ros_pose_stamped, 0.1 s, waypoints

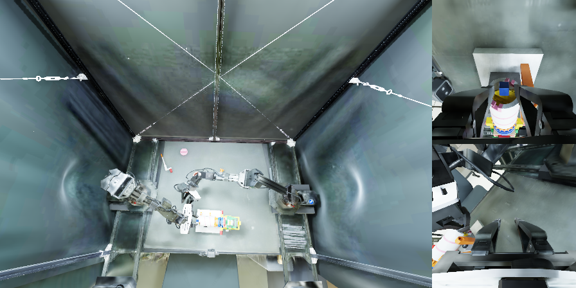R -45 173 78, -73 48 -49, 68 61 -41, 32. L -147 94 97, -4 -42 -91, 100 -5 -3, 27. Camera -196 16 1252, 43 -2 -90, 1 -100 3
right_pose: {position: {x: -0.0453, y: 0.1734, z: 0.0784}, orientation: {x: -0.440, y: -0.743, z: -0.023, w: 0.503}}
right_gripper: {position: 0.0318}
left_pose: {position: {x: -0.1466, y: 0.0944, z: 0.0972}, orientation: {x: 0.705, y: 0.675, z: -0.165, w: 0.139}}
left_gripper: {position: 0.0265}

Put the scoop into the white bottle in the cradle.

right_pose: {position: {x: -0.0452, y: 0.1735, z: 0.0782}, orientation: {x: -0.441, y: -0.743, z: -0.022, w: 0.503}}
right_gripper: {position: 0.0325}
left_pose: {position: {x: -0.1464, y: 0.0952, z: 0.0962}, orientation: {x: 0.702, y: 0.680, z: -0.164, w: 0.134}}
left_gripper: {position: 0.0275}
